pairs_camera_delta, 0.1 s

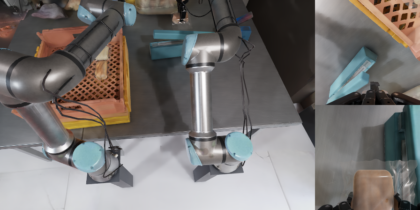R 147 -562 1159, 1 43 90, 13 89 -43, 66. L -132 -443 944, 38 11 92, -71 -61 37, 0. Camera 942, -2 -48 -88

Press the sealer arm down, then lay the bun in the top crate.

R: position x=+1 y=+29 z=+63 rotation rx=-5.6 ry=+0.8 rz=-0.3 grip=-1 | L: position x=+89 y=-32 z=+65 rotation rx=+0.6 ry=+2.8 rz=+5.3 grip=+1
